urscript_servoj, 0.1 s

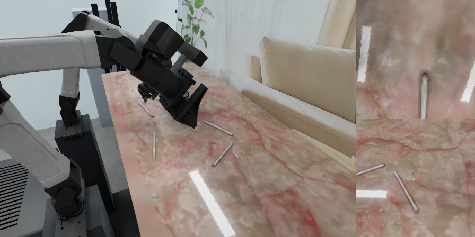R joints 0 73 72 -41 0 -1, 339 -225 227, 73 0 -68, 0 -100 1, 74. L joints -12 108 82 -61 1 68, 344 191 71, 4 -3 -100, -98 -19 -4, 38. Camera 142 -631 530, 32 76 -56, 92 -39 0
servoj([-0.0040, 1.2771, 1.2545, -0.7234, -0.0029, -0.0110]) # right
rq_move(1) # right
servoj([-0.2033, 1.8909, 1.4381, -1.0728, 0.0147, 1.1808]) # left
rq_move(126) # left

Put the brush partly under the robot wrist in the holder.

servoj([-0.2141, 1.9253, 1.4062, -1.0720, 0.0025, 1.1880]) # left
rq_move(125) # left
